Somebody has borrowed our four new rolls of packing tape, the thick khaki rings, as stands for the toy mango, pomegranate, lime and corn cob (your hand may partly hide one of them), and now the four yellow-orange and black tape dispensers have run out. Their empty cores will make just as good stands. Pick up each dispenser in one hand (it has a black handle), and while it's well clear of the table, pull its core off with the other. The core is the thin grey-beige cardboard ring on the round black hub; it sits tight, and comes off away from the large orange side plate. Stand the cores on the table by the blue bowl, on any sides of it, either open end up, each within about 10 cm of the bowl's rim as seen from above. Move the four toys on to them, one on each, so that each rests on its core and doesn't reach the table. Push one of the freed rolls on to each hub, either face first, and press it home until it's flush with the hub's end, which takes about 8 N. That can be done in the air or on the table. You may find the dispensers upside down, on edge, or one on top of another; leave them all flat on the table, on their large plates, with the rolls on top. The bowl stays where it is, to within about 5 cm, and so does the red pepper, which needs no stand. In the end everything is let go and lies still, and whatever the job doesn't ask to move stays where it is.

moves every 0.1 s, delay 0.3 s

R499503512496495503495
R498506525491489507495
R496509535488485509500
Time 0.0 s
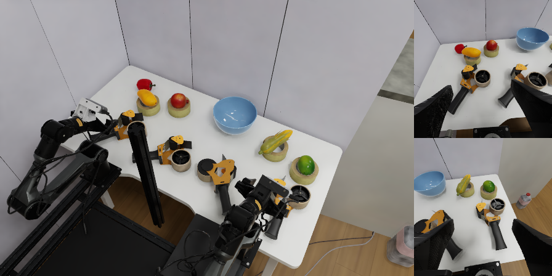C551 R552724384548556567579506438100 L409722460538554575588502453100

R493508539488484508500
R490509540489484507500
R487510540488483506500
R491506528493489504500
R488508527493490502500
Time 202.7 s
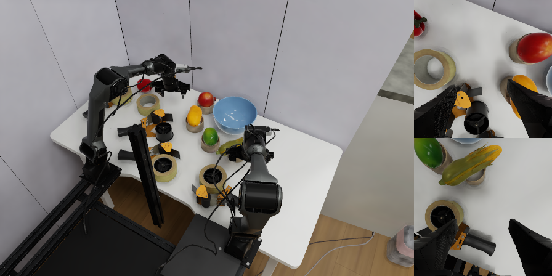C551 R542745428505594533599499487089 L463755525504597524599499489087

R503490499504504502500 L480511512499500501500
R501491499504503502500 L482511511
R501491500504503502500 L483511510499500500500
R501491500504503502500 L484510509
R500491501504503502500 L486509508499499500500
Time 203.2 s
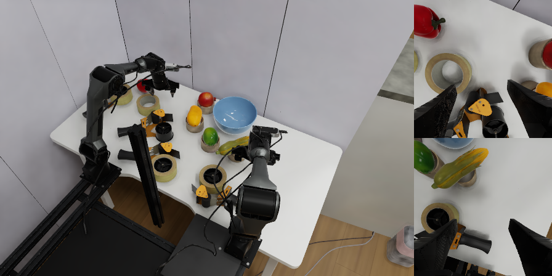C551 R546743426507594534598499481089 L452759530502598522599500489087

R499491501504502502500 L489508507
R499491501505502502500 L490508506
R499491501505502502500 L491508506
R499491502504502502500 L491508506499500500500
R499492502504502502500 L491507506
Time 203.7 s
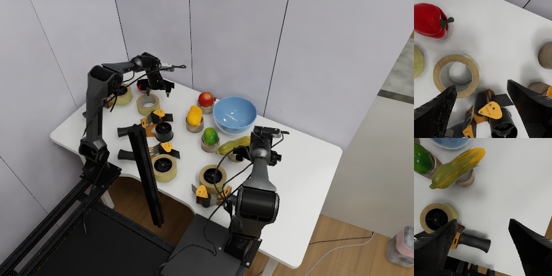C551 R547742426508593535598499480089 L447760532502598520599500490088

R498492502504502502500 L494506505
R498492503504502502500 L496505505
R498492503504502502500 L498505504
R498492503504502502500 L498505504
R498493503504501502500 L498504504
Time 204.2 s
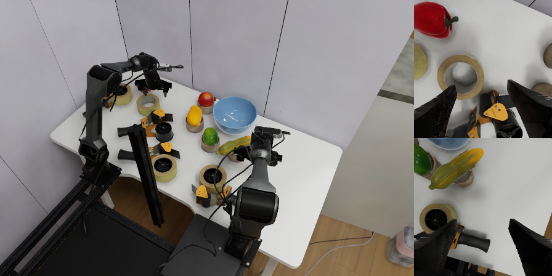C551 R548742425508593535598499479089 L444761533502598520599501489088

R498494502503501501500 L498504504
R499496502 L499503503
R500498502 L500501503
R500499502
R500499502
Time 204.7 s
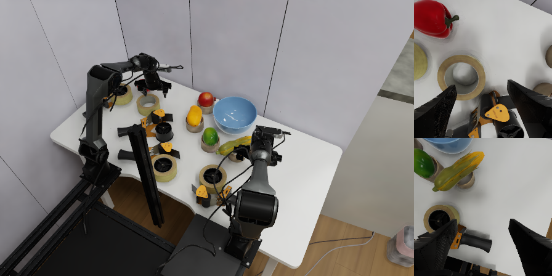C551 R547740425507592537597501478089 L444763533501598519599501490088

R500499502
R500499502
R500499502
hold
hold
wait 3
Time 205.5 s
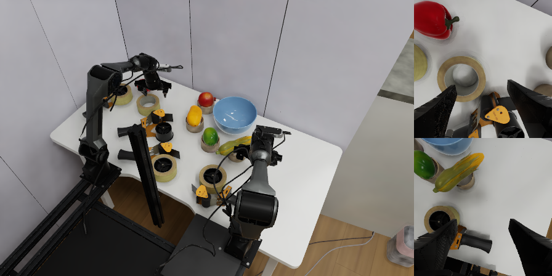C551 R547740426507592538597501477089 L444763534502598519599500490088

L501512501500500500460
L501522502500500501460
L501526501500500501472
L500526499499500501491
L500522498
L499518498
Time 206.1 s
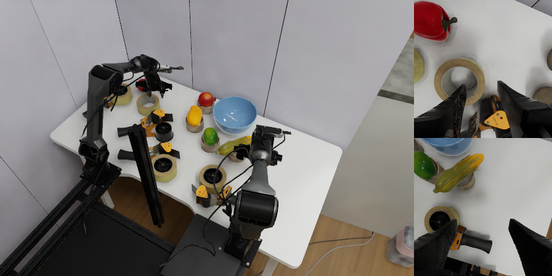C551 R547740426507592538597502477089 L445767535502598520599500489047

L499513498
L498511497
L498511497
L498511497
L498512497
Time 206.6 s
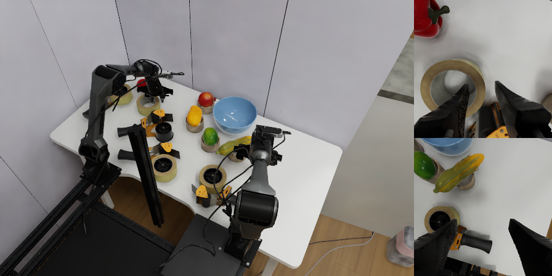C551 R547740426507592538597502477089 L445774535503598520599499489046

L498512497
L498509497
L498506497
L498504497
L498503497
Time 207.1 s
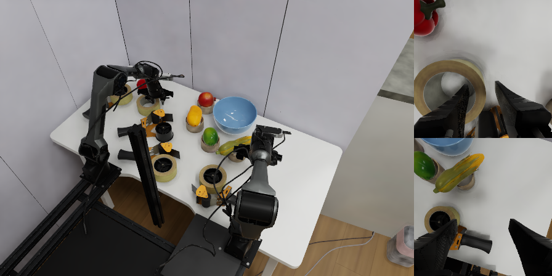C551 R547740426507592538597502477089 L445777535503598520599499489046

L498503498
L499502499
hold
hold
hold
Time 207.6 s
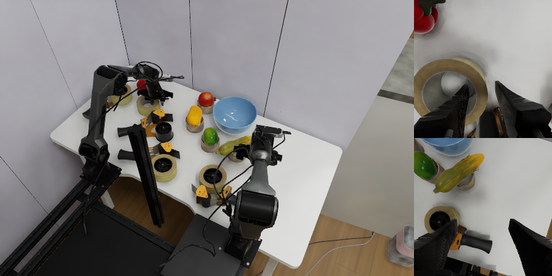C551 R547740426507592538597502477089 L444778535502598519599500490046

hold
L500500499500500500460
L500500499500500500460
L500500500500500500470
L500499500500500500482
L500499500500500500481
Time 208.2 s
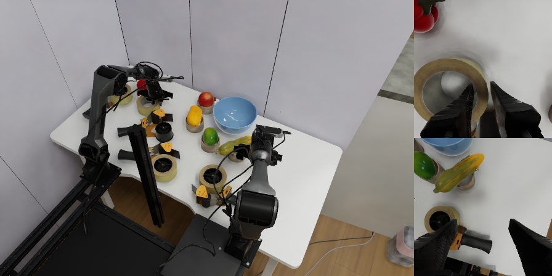C551 R547740426507592538597502477089 L444778534501598519599501490019

L501499500500500500481
L501483500
L500466500
L503452497501501500490
L507440496503503499490
L514443487505506498490
L520449478506509498490
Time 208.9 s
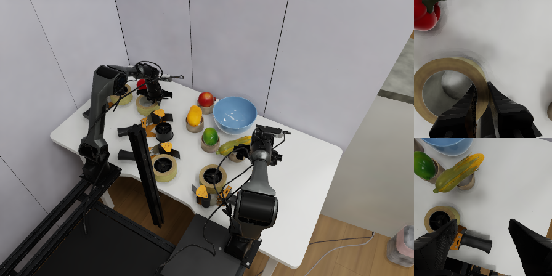C551 R547740426507592538597502477089 L443773533500599517600502491020

L523463469506512498490
L523475464505513499490
L520483465505513499490
L519486467506513499490
L519486466507513498490
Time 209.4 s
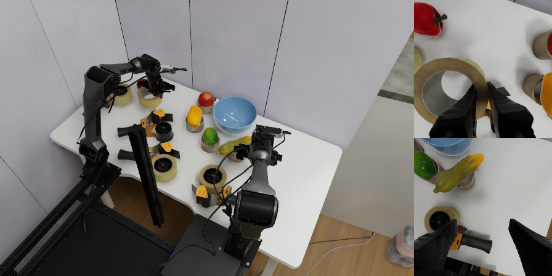C551 R547740426507592538597502477089 L451757523504598522598501480020

L519486465508514497490
L517488464508514496490
L515489463507514496490
L513490463507514495490
L511492462507514495490
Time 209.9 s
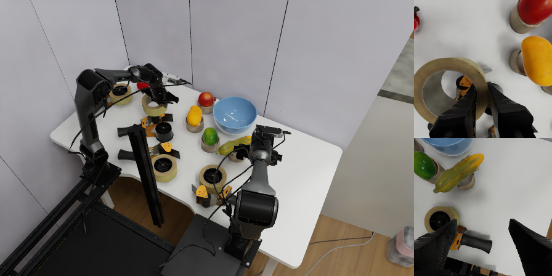C551 R547740426507592538597502477089 L457755507509596526592502461020

L510493464507514495490
L509493469506512495490
L508493478505509495490
L506495484504507496490
L505498487504506496490
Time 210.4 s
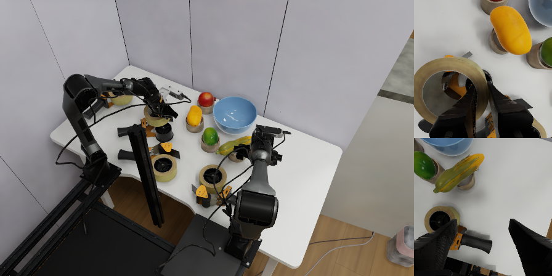C551 R547740426507592538597502477089 L460755490517594529583502444020

L505499489503506496490
L505498491503505496490
L505497494503504496490
L505496495503504496490
L505496495503503497490
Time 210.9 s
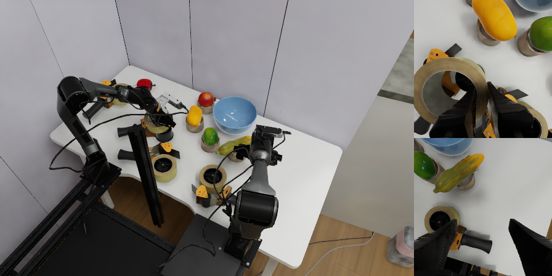C551 R547740426507592538597502477089 L460757483521593529578501438020

L505496495503503497490
L505496496503503497490
L505495498502502497490
L505493500502502497490
L505492502502501497490
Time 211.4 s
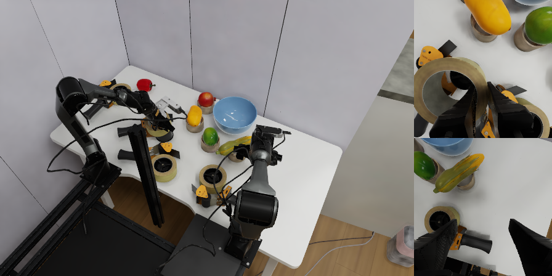C551 R547740426507592538597502477089 L460759480523593529576502435020

L505493502502501497490
L505493502502501497490
L505493502502501497490
L504494502502501497490
L503496501
L502498501
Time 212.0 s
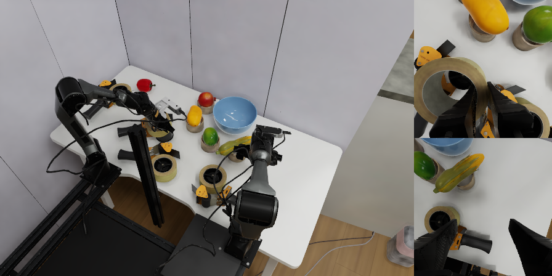C551 R547740426507592538597502477089 L461758479525592530575501434020

hold
hold
hold
L500510501499500501490
L501520503
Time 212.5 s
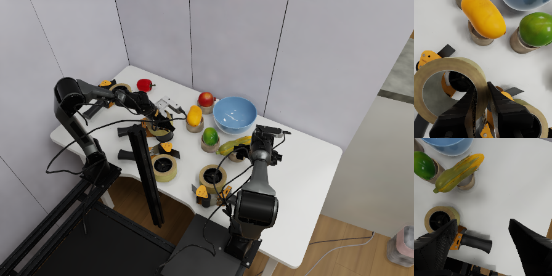C551 R547740426507592538597502477089 L461757480527591531575501433020

L501519503
L500520502499499502490
L499519502
L499519503
L500517503
L502513505499500502490
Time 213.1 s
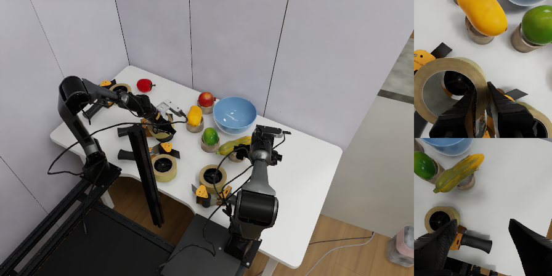C551 R547740426507592538597502477089 L462763480527591530574501433020

L502510506498499502490
L502510506494499506490
L502509505491499509490
L502509505488500511490
L502509504486500512490
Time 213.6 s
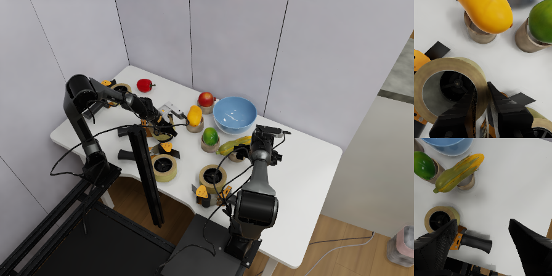C551 R547740426507592538597502477089 L463767482525592529574502433020

L501507503489500509490
L500506501493500506490
L499505500497500503490
L499505500
L499505500
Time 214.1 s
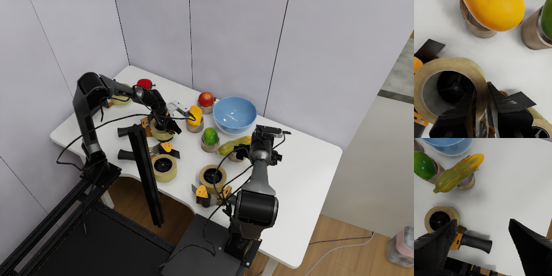C551 R547740426507592538597502477089 L465769483513598517574502433020

L499505500
L499505500
L499504500
L499503500
L499502499
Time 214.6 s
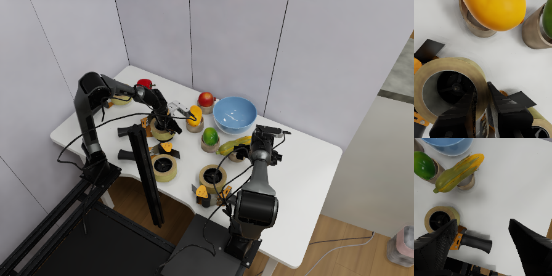C551 R547740426507592538597502477089 L465769483512598516574502433020

L499502500
L499502500
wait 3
L498497500499500500540
L497494501499500500540
L494485505500500500540
L492475508500500500540
L490470511500500500527
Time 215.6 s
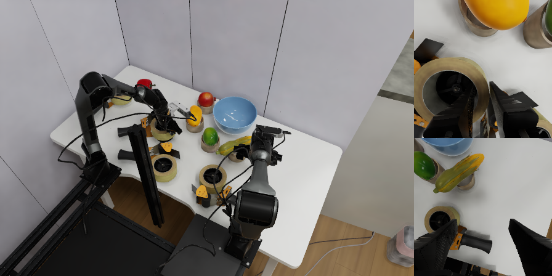C551 R547740426507592538597502477089 L464770484511598515574501433047

L490468512500500500511
L489476513
L488484514
L490491510
L492494507
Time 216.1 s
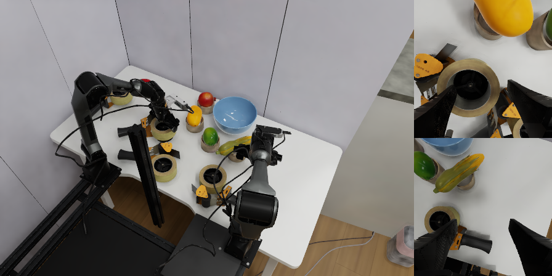C551 R547740426507592538597502477089 L461763489511598514574502433088

L496498502
L499500500
L499504497
L498508496
L496511494
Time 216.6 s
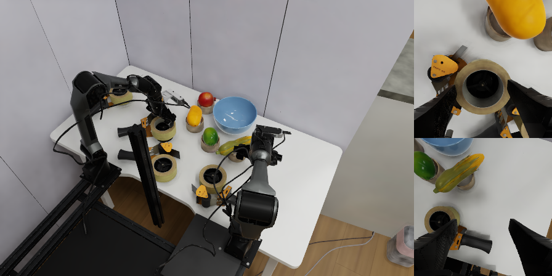C551 R547740426507592538597502477089 L458762493511598514574502433088

L496513493
L497514495
L496516494
L496513493
L496511494
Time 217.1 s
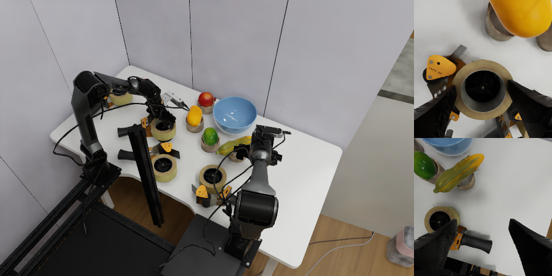C551 R547740426507592538597502477089 L458766493513598516574501433088

L497510494
L496510494
L496508494
L496507494
L495508493
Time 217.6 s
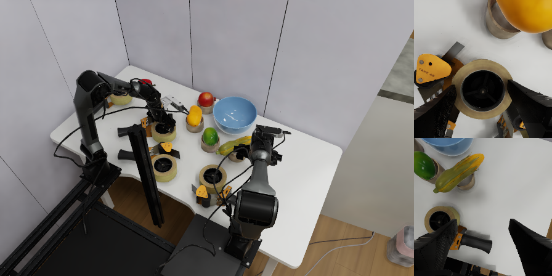C551 R547740426507592538597502477089 L457771492513598515574501432088

L494511492
L493510491498499502500
L492510491498499503500
L491510490497500504500
L491510490497500504500
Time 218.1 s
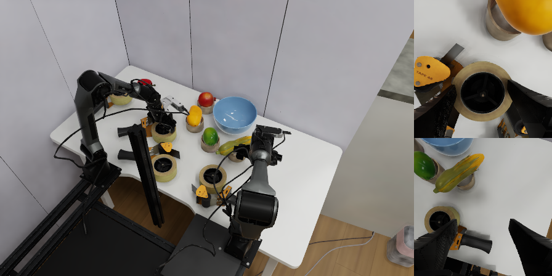C551 R547740426507592538597502477089 L458772493515597517574501433088

L491510490497501504500
L491510490497501504500
L491510490497501504500
L491510489497500504500
L491510489497500504500
L491510489497500504500
L491510489497501504500
L491510489497501504500
